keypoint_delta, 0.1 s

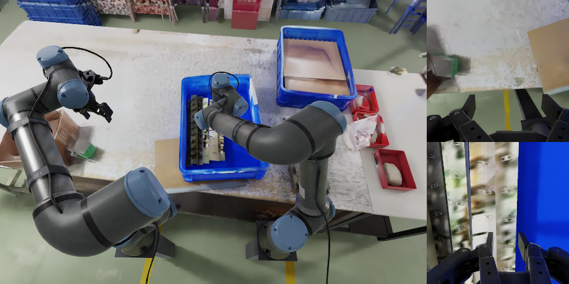R 20 1002 693, -1 100 0, 100 1 4, 36. L -468 739 532, 0 100 0, 98 0 -19, 87. Camera 1085, -1 87 50, 100 1 0

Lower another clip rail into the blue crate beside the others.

R515434495504500501495500501 L500500500500500500500500500
